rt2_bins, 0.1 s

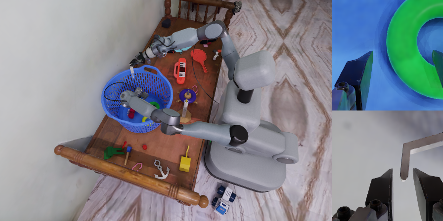R 789 -185 267, 78 39 -49, -54 82 -21, 17. L 608 -5 56, -16 -48 -87, -95 31 0, 47. Camera 241 638 1180, 16 -49 -86, -95 -31 0

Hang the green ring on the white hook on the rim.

0 128 128 128 128 128 128 213 128 127 126 128 128 128 134
